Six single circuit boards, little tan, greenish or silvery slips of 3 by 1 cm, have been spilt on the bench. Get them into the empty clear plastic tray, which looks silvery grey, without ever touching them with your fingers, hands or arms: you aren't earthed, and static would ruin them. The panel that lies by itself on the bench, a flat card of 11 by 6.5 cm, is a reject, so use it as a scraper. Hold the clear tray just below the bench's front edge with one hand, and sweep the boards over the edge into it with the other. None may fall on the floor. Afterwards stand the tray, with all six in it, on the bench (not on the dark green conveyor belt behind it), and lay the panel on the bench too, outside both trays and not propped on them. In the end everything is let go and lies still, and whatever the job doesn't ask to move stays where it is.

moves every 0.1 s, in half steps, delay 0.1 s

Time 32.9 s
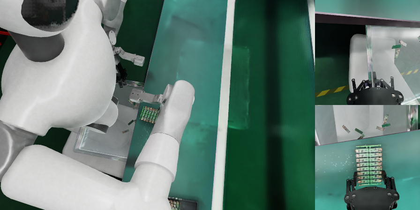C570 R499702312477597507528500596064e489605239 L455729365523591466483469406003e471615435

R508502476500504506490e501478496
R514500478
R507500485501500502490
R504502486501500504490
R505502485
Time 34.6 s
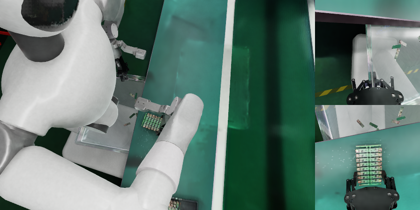C570 R501704305472596509532500595064e489601236 L456729373523591465483468407003e471608436

R498514501 L507500561
R498518501 L508502584
R498512501 L506500553
R498512501 L506500553
R500514500 L507500561
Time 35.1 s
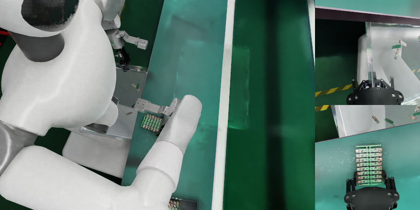C570 R500707305472596509532500595064e489603237 L458729388523591465483468407003e472601437

R500518500 L508502584
R498512501 L504500554
R499506503 L500500553
L497500563
L497502582
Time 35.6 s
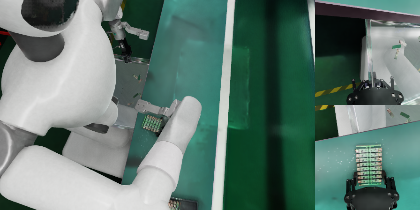C570 R500710305472596509532500595064e489604237 L459729402523591465483468407003e472598437

L496500550
R498502501499500498514 L492500549
R498502501499500498507 L486498562
R498502501500500500506 L481500579
L485502548
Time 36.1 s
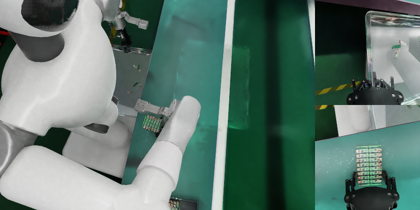C570 R500710305473596509532500595068e489604237 L458729416524591465484468407003e472597437

L484498546
L482492557
L478492569
R503470497 L482460551
R506442492 L487426536
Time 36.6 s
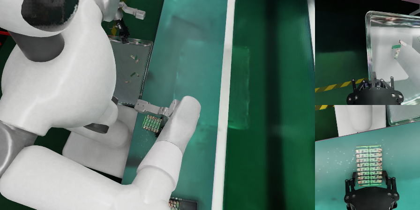C570 R500709305472596509531501595070e489603237 L454727431524591465483468407003e472598436

R515426478 L495398527
R517424464 L499388515
R520420453 L520404508
R521420446 L537424504e527426474
R517450464e485442482 L560460496e524448477
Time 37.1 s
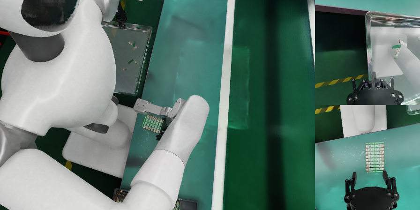C570 R502692297472596508531501595070e486593230 L455704436523591466483469406003e475580434

R511482488e498452505 L568488493
R505496496 L577498490
L551498495
L550498493
Re502476512 L561502491
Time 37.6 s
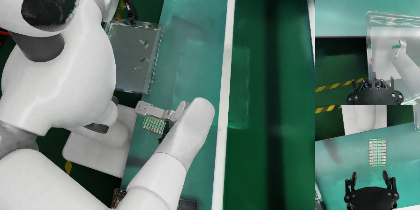C570 R503687294473596509532501595070e485585229 L469701434523591466484469406003e478572430

Re501472515 L581500491
R503498497 L553498494
L553498494
L562500491
L581500491
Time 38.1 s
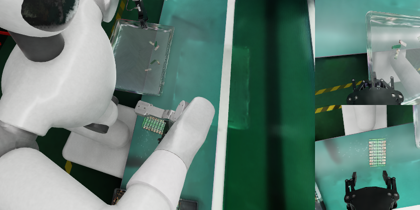C570 R503687294473596508531501595070e485582230 L483702432522591466484469406003e479568429

Re502480512 L554498496
Re502482512 L554498496
L564500495
L582498492
L556498495
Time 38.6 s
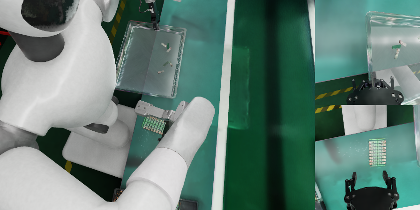C570 R503687294473596509532501595070e485581232 L498702430522591465484469406003e478567428

L556498495
L563502493
L581500491
L553500494e484510510
L553498494e483514512
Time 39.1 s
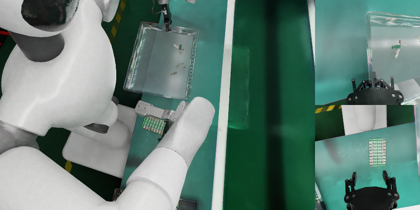C570 R503687294473596509532500595070e485580232 L513702428523591466483469406003e478569429

L565500492
L583498490
L555498493
L549500494
L547504496
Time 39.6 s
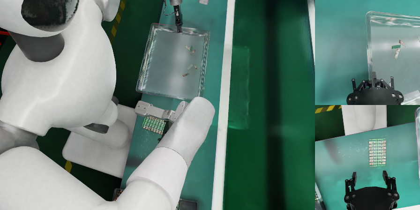C570 R503687294473596509532500595070e485580232 L527703427523591466483469406003e476574432

L550502493
L541500496
L533500497
L521500499
L512506498
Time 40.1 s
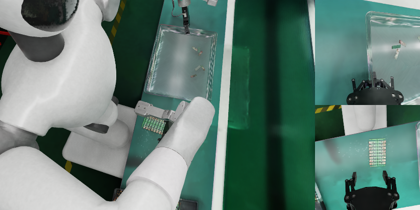C570 R503687294473596509532500595070e485580232 L536703426523591466483469406003e476580433

L510510499
L510512499
L509510501
L506510500
L506510500
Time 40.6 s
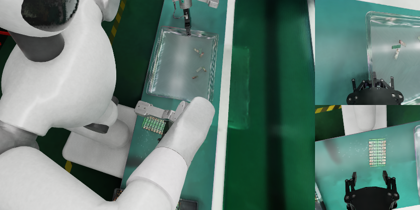C570 R503687294473596509532500595070e485580232 L538706425523591465483469406003e476583434

L508510499
L507506502
L504500501
hold
hold
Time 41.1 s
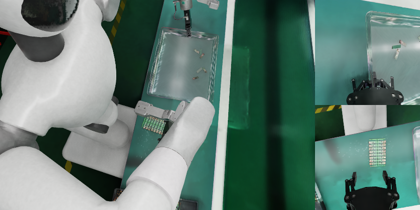C570 R503687294473596509532500595070e485580232 L538708425523591465483469407003e476585435

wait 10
L503500501501500497514
L503500501501500497512
L501500502500498500509
hold
hold
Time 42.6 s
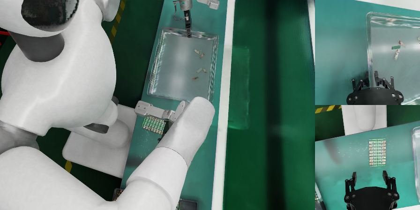C570 R503687294473596509532500595070e485580232 L539708425524591465483469406014e476585435

hold
hold
L494478508500500500511
L489454517500500500511
L490434519502502499518
L491426512502502499512
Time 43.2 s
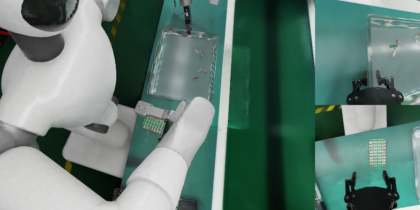C570 R503687294473596509532500595070e485580232 L537701427524591466484469406025e476579433

L494416508500500500517
L494412506500500500512
L496448506500500500507e480466490
L498484501e484494503
L500500494
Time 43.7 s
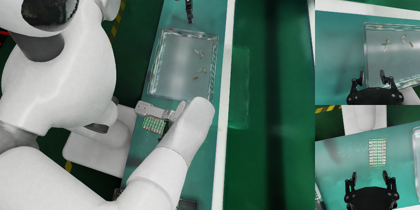C570 R503687294473596509532500595070e485580232 L536685430524591466483470406044e474565428

hold
hold
hold
hold
hold
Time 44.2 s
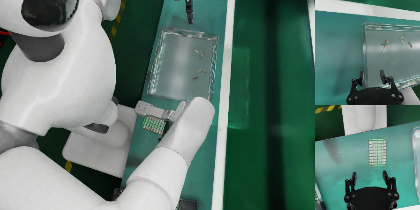C570 R503687294473596509532500595070e485580232 L536685429524591466483469406044e474565429

hold
hold
hold
hold
hold
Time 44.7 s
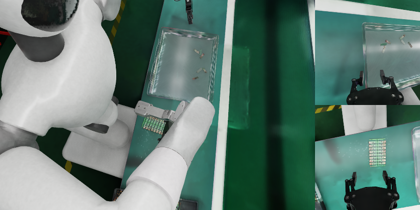C570 R503687294473596509532500595070e485580232 L536685429524591466483469406044e474565429

hold
hold
hold
